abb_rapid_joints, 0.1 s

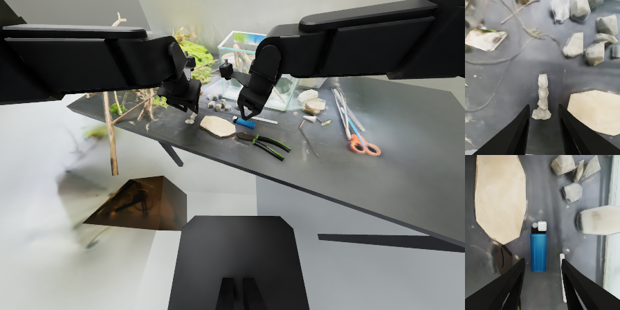R joints -93 25 100 -103 -91 -12 67, 540 -21 49, 12 20 -97, 91 -42 2, 44. L joints 89 -39 -96 111 97 60 -66, 562 162 40, 21 -4 -98, -21 -98 0, 35. Torso joints 180. Base. Camera 221 24 326, 51 1 -86, 1 -100 0
T_ROB_R: MoveAbsJ [-92.7,25.3,100.2,-102.8,-91.1,-12.3,67.5], vmax, fine, tool0;
T_ROB_R: g_MoveTo 43.8;
T_ROB_L: MoveAbsJ [88.8,-39.0,-96.0,111.2,96.5,59.5,-66.2], vmax, fine, tool0;
T_ROB_L: g_MoveTo 35.4;
Set_torso [179.9];
Set_base [0.0,0.0,0.0];

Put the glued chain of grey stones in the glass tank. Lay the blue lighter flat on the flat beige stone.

T_ROB_R: MoveAbsJ [-91.2,24.5,101.2,-102.0,-89.9,-12.2,66.5], vmax, fine, tool0;
T_ROB_R: g_MoveTo 44.9;
T_ROB_L: MoveAbsJ [87.0,-38.7,-96.3,110.1,96.1,58.7,-64.9], vmax, fine, tool0;
T_ROB_L: g_MoveTo 35.7;
Set_base [-0.2,0.0,0.0];
